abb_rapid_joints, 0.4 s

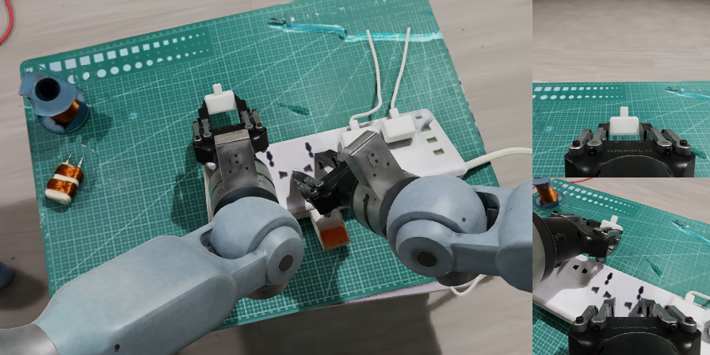R joints -19 49 -57 99 76 -20 39, 453 -55 49, 53 28 -80, 47 -88 0, 36. L joints 19 -69 59 -77 -78 -8 -58, 566 38 39, 80 1 -60, 1 -100 0, 39. Camera 137 65 1088, 29 -6 -96, -20 -98 0
T_ROB_R: MoveAbsJ [-19.0,48.7,-56.9,99.3,76.0,-20.4,38.6], vmax, fine, tool0;
T_ROB_R: g_MoveTo 35.9;
T_ROB_L: MoveAbsJ [18.6,-69.3,58.6,-76.6,-77.5,-8.3,-57.6], vmax, fine, tool0;
T_ROB_L: g_MoveTo 38.7;

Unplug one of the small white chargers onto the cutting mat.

T_ROB_R: MoveAbsJ [-18.8,48.7,-57.1,99.2,76.2,-20.2,38.6], vmax, fine, tool0;
T_ROB_R: g_MoveTo 35.5;
T_ROB_L: MoveAbsJ [19.2,-70.0,58.8,-74.6,-77.4,-9.0,-56.6], vmax, fine, tool0;
T_ROB_L: g_MoveTo 17.8;
